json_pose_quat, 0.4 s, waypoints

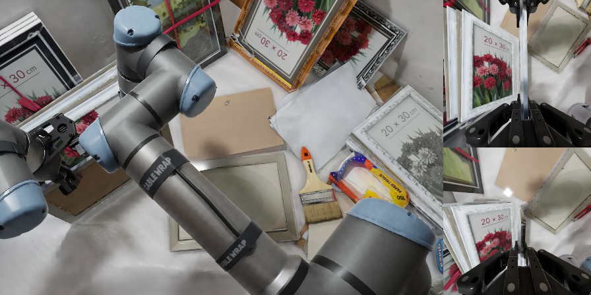R 525 312 250, -15 18 -97, -68 -73 -3, 15. L 393 435 246, 10 -8 -99, -68 -73 -1, 14. Camera 210 77 972, 38 5 -93, 13 -99 0
{"right": {"position": [0.525, 0.312, 0.250], "rotation": [0.055, -0.924, 0.363, 0.103], "gripper": 0.015}, "left": {"position": [0.393, 0.435, 0.246], "rotation": [0.019, 0.929, -0.366, 0.062], "gripper": 0.014}}

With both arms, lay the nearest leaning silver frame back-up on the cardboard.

{"right": {"position": [0.522, 0.308, 0.295], "rotation": [0.049, -0.922, 0.368, 0.108], "gripper": 0.000}, "left": {"position": [0.392, 0.432, 0.295], "rotation": [0.022, 0.927, -0.369, 0.059], "gripper": 0.000}}
